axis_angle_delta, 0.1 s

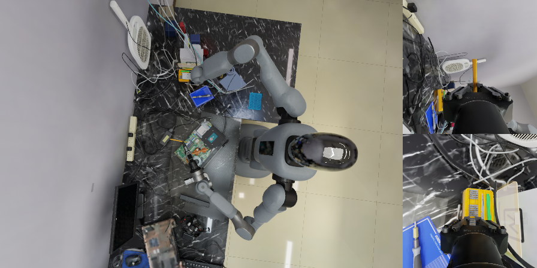R 570 -456 45, 27 -27 -92, 10 -95 31, 14. L 528 28 264, 53 -85 9, -17 0 98, 9. Camera 415 42 1419, 1 -7 -100, -99 -14 0

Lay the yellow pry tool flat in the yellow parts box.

right position: 0.0 0.0 0.0; rotation: 0.11 -0.99 -0.01 0.1; gripper: 2.7
left position: 0.0 0.0 0.0; rotation: 0.95 -0.31 -0.08 0.1; gripper: 0.3
